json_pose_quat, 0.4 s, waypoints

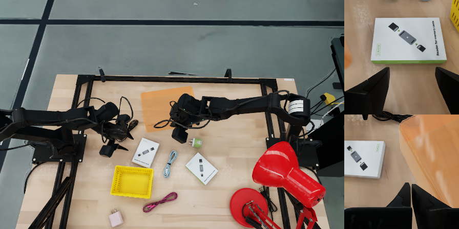R 92 17 100, 7 63 -78, 96 -24 -11, 0. L 17 206 60, -23 -64 -73, -94 33 1, 49. Camera -306 21 1031, 43 0 -90, 2 -100 1
{"right": {"position": [0.092, 0.017, 0.100], "rotation": [0.243, -0.754, -0.565, -0.229], "gripper": 0.000}, "left": {"position": [0.017, 0.206, 0.060], "rotation": [0.301, 0.541, -0.758, 0.207], "gripper": 0.049}}

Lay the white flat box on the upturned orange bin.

{"right": {"position": [-0.033, 0.060, 0.109], "rotation": [0.240, -0.727, -0.559, -0.319]}, "left": {"rotation": [0.300, 0.542, -0.758, 0.206], "gripper": 0.050}}
